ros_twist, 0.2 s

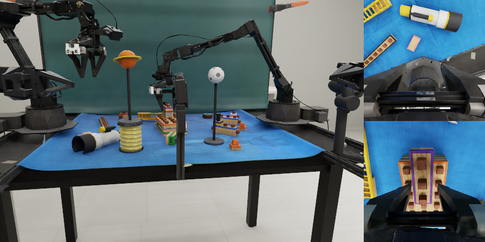R 81 11 91, 0 0 -100, 16 -99 0, 42. L -84 290 239, -1 1 -100, -91 42 2, 56. Camera -979 107 274, 96 -14 -22, -15 -99 0

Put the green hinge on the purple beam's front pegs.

right_twist: {linear: {x: 0.001, y: 0.002, z: 0.042}, angular: {x: 0.00, y: 0.00, z: 0.00}}
right_gripper: {position: 0.043}
left_twist: {linear: {x: 0.000, y: 0.000, z: 0.000}, angular: {x: 0.00, y: 0.00, z: 0.00}}
left_gripper: {position: 0.056}
